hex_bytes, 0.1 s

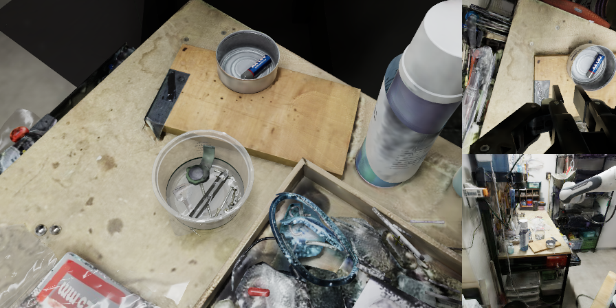R -56 379 439, 9 99 -4, 94 -10 -32, 20. Camera 552, 0 89 45, 100 0 0

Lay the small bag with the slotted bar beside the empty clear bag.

78783A82B8067F2833C78
